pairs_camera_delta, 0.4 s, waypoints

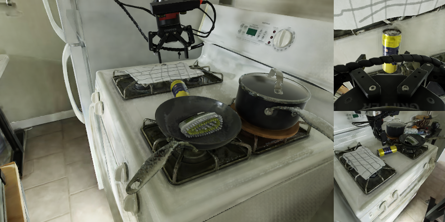R 23 -170 687, 15 92 37, 97 -20 11, 89. Camera 351, 3 -85 -53

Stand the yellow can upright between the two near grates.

position x=+20 y=+98 z=+39 rotation rx=+0.2 ry=+0.5 rz=+0.1 grip=-1
